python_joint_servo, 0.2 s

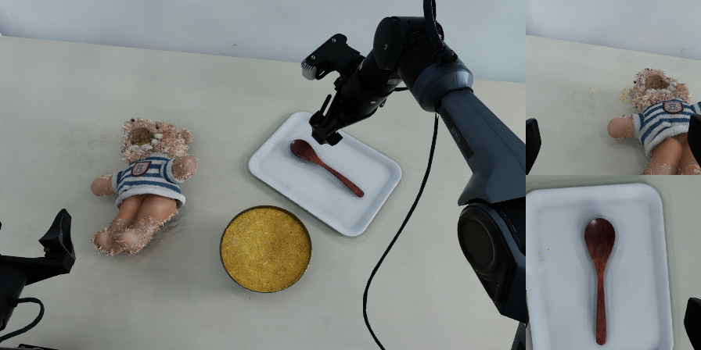R joints 24 120 -109 10 65 -35, 449 -88 165, 25 22 -94, 80 -59 8, 100. L joints 3 1 -1 12 18 -19, 181 326 187, 96 16 -23, 19 -98 11, 100. Camera 4 -25 677, 52 8 -85, 15 -99 0
right.servo_j([0.412, 2.089, -1.901, 0.182, 1.143, -0.614])
right.gripper.move(0.100)
left.servo_j([0.059, 0.017, -0.017, 0.216, 0.316, -0.340])
left.gripper.move(0.100)

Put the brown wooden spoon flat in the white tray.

right.servo_j([0.412, 2.128, -1.886, 0.191, 1.133, -0.629])
right.gripper.move(0.082)
